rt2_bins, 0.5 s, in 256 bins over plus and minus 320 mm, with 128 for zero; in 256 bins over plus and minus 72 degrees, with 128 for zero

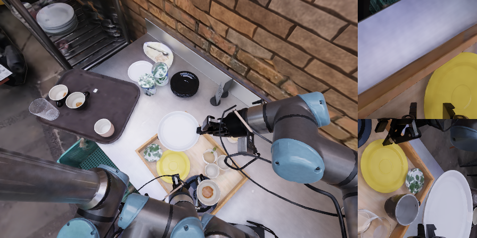R 359 -49 237, 1 70 -71, 1 71 70, 5. L 187 10 50, 38 13 -92, 86 31 40, 34. Camera 165 3 766, 39 5 -92, 13 -99 0

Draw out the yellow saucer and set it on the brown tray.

0 128 128 128 128 128 128 254 129 128 125 128 128 127 203
